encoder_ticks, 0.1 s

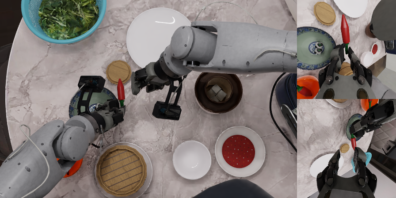R joints 18 -52 -34 -88 -96 -30 -25, 461 -79 172, 8 55 -83, 40 75 53, 42. L joints -7 -63 34 -88 -36 0 -14, 442 -5 127, 19 -64 -75, -52 -71 47, 7. Camera 225 19 1153, 20 -10 -98, -46 -89 0
2250,1451,1660,1046,956,1707,1765,42,1969,1337,2438,1043,1638,2051,1885,7

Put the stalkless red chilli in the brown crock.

2252,1445,1651,1077,919,1735,1714,41,1976,1302,2446,1088,1698,1957,1868,0
